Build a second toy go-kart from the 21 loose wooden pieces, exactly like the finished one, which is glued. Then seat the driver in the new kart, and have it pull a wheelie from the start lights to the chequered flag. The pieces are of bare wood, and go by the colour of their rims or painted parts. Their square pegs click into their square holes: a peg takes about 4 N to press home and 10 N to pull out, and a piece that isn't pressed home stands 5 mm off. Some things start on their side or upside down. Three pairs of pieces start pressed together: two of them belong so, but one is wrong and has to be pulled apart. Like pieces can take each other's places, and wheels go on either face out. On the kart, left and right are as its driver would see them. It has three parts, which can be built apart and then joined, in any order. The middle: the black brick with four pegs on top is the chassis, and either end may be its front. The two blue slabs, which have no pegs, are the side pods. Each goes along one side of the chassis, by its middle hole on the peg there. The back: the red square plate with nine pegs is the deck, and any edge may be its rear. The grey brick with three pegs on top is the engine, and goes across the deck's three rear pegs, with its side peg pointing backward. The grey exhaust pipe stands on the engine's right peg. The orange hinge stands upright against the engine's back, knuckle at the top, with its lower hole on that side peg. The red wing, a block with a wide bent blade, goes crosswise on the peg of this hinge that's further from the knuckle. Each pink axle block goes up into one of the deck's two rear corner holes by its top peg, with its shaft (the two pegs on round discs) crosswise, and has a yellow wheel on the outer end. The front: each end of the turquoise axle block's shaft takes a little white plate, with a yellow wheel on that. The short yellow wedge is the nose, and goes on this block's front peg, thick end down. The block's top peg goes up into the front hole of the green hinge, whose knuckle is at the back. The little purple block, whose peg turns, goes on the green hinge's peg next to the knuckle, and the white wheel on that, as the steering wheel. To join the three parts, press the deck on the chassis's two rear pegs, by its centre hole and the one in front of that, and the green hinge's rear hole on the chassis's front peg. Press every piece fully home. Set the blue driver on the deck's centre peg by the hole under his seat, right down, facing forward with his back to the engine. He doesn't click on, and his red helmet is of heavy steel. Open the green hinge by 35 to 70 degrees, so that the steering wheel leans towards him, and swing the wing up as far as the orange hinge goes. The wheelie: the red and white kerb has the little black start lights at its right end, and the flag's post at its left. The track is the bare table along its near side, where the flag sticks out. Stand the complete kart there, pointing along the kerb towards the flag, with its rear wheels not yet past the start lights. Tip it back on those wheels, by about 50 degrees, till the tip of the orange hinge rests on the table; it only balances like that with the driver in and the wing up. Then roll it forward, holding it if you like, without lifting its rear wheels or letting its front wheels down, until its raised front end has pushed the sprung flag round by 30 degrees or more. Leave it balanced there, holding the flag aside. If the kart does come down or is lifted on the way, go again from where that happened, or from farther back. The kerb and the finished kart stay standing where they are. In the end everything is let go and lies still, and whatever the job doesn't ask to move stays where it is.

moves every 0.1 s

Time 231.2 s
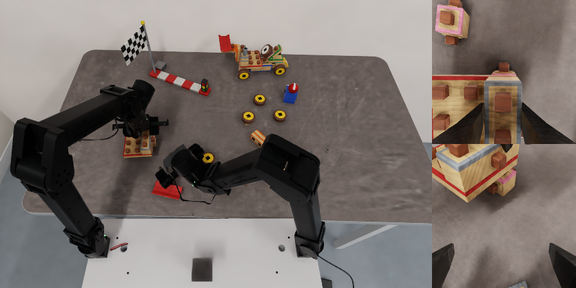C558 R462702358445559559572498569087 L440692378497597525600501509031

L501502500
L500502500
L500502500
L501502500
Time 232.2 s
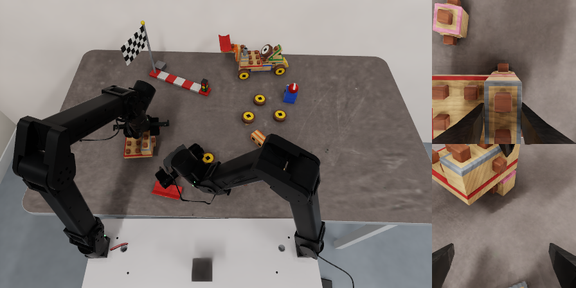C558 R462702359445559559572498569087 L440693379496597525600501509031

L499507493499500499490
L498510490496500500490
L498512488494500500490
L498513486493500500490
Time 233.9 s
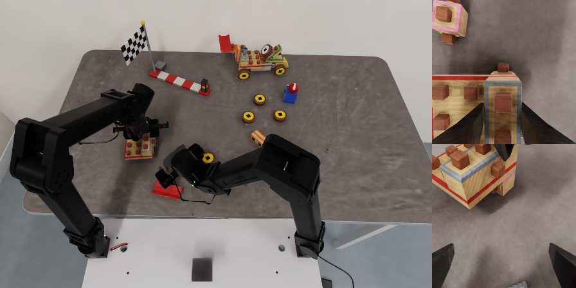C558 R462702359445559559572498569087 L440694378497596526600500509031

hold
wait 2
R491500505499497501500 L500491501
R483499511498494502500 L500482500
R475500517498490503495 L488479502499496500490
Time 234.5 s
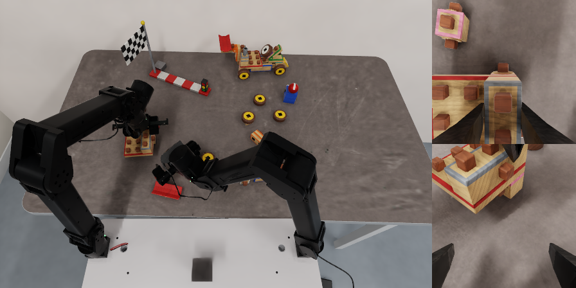C558 R457701362441558556569501572086 L439691380498596528599499510031

R471501520498488503495 L476481502498492501490
R476502515499489502500 L475486501498492501490
R477500516499488503476 L473488500498492501490
R475500520500486504476 L468488501499490501490
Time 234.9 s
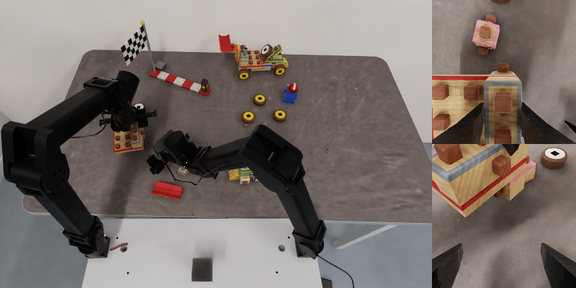C558 R447700369431555547559505581066 L429686381495596526598500521031

R477500521500486505488 L468488501499490501490
R480500521501486505475 L468488500499490501490
R480499521501485505476 L466488499499490500490
R483499520501487505488 L467489498499490500490
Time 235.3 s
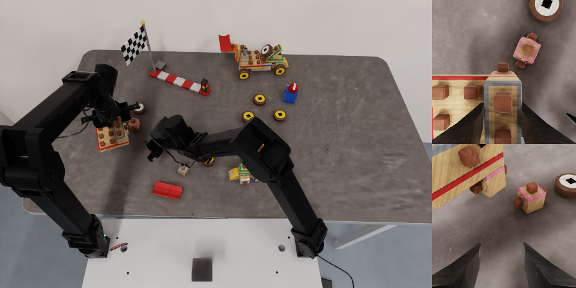C558 R439699379421549536545508589037 L416682383491596525594500535031

R486500521502486505500 L468489496499490500490
R486501523504483506500 L468489494499490500490
R491502517503487505500 L476492494499493500490
R495502517503487505500 L482493495499494500490
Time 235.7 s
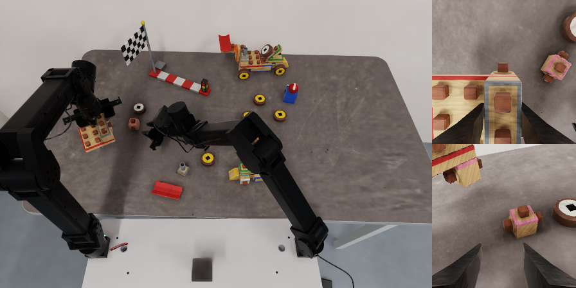C558 R436699388413542527532507594036 L405679382488596524589500546031

R494500518504485506500 L485493495499495500490
R497501514504488505500 L487494495499496500490
R501503513503490504500 L494496496
R498502510504489505500 L500497497
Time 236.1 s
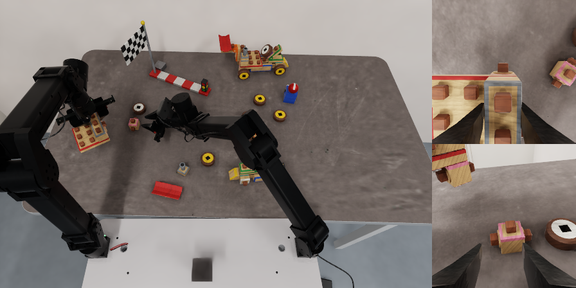C558 R434697395407533515517503598036 L401677381487596524587500550031

R499503508503489504500 L501498497
R502504508503492503500 L501498497
R498505504501494502500 L501498497
R494505501501496501500 L501499497
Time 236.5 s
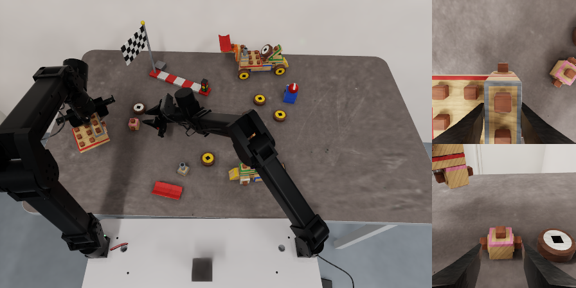C558 R434697399404528509510500600036 L401677381487596523587500550031

R493507499500496500500 L501499498
R493507499500496500500
R493507499500497501500
R495507498
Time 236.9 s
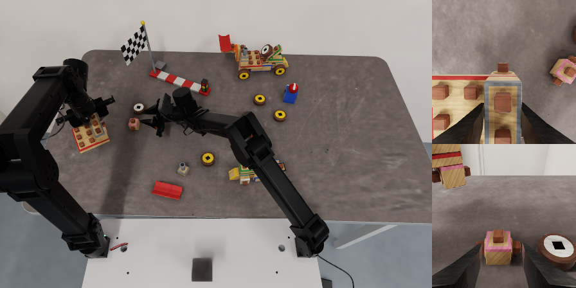C558 R431698400404527508508499600036 L401677380487596523587500550031

R498505497
R499503498
R499503498
R499503498
R499503498
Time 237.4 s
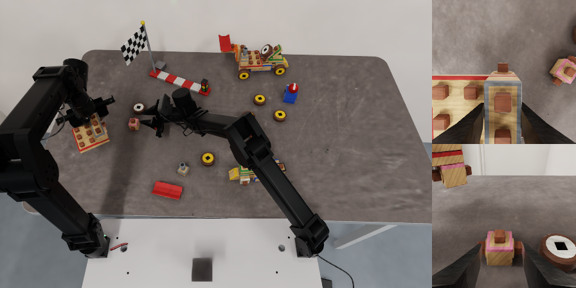C558 R431699400404527507507499600036 L401677380487596523587500550031

R500503498
hold
hold
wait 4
R494502500
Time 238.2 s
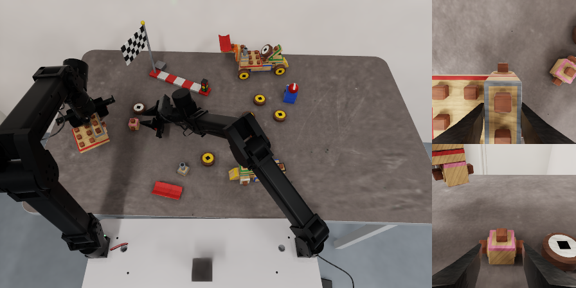C558 R431699400404527506506499600036 L401677380487596523587500550031

R489504500
R483506500
R479507501
R483506501
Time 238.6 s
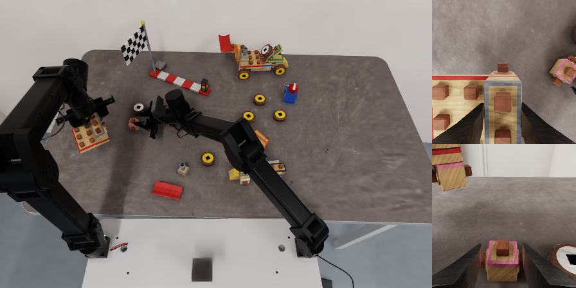C558 R425701399404526505505499600036 L401677380487596523587500550031

R488506501
R493503502
R496502503
R499501502499501499464
